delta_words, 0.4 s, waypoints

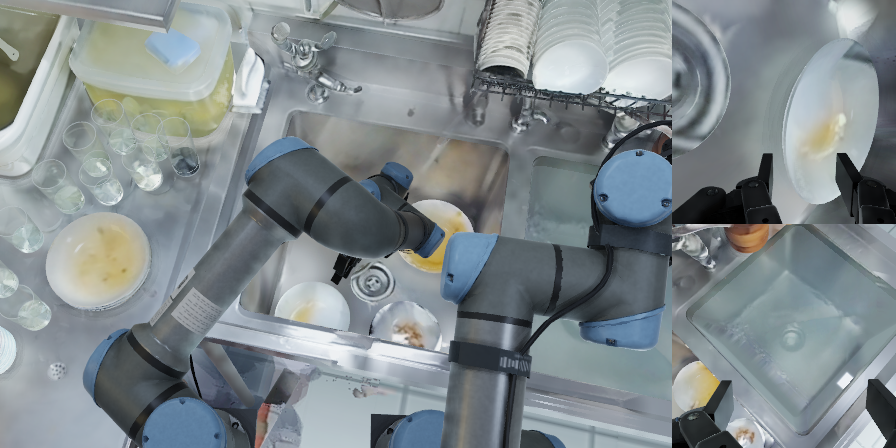R 415 837 379, 41 87 26, 54 0 -84, 88. L 11 1553 570, -42 72 -55, -44 -69 -57, 44. Camera 1632, 0 91 42, 100 0 0

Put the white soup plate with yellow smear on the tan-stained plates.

R right 1 up 1 near 1 tipaway 0 L left 3 down 17 near 4 tipaway 0 close 16
